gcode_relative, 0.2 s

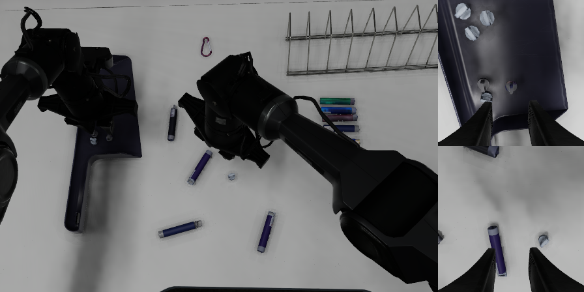R 358 51 75, 8 12 -99, -60 -79 -14, 27. L 405 268 56, -3 -1 -100, -7 -100 1, 29. Camera 0 -18 863, 41 8 -91, 3 -100 -8

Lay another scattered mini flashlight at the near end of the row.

T1 G91 G1 X-3.1 Y17.0 Z-6.6 A0.6 B-0.3 C3.3 S27.4
T2 G91 G1 X-0.4 Y0.2 Z-0.3 A0.0 B0.0 C0.0 S30.4
